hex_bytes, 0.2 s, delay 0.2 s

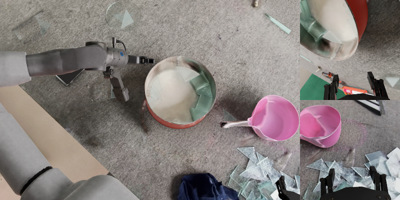R 451 933 14, 35 57 74, 90 0 -43, 72. L -21 919 428, 50 81 31, -87 45 21, 61. Camera 1080, 0 95 30, 100 0 0

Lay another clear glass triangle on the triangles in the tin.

8008008008008008000008929F58A464083B52D26F
